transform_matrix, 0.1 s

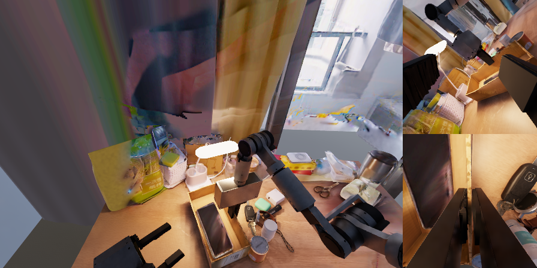R 526 -114 69, -1 3 -100, 34 -94 -3, 6. L 374 76 173, 62 -79 5, -45 -40 -80, 72. Base. Camera 123 1 688, 82 -1 -57, 0 -100 0
right matrix: 0.940 0.341 -0.006 0.526 0.341 -0.940 0.032 -0.114 0.005 -0.033 -0.999 0.069; gripper: 0.006
left matrix: -0.644 -0.455 0.615 0.374 -0.468 -0.401 -0.787 0.076 0.605 -0.795 0.045 0.173; gripper: 0.072
base: 0.000 0.000 0.000

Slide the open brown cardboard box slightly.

right matrix: 0.953 0.302 -0.011 0.525 0.302 -0.953 0.033 -0.118 0.000 -0.035 -0.999 0.068; gripper: 0.000
left matrix: -0.644 -0.455 0.615 0.374 -0.468 -0.401 -0.788 0.076 0.605 -0.795 0.045 0.173
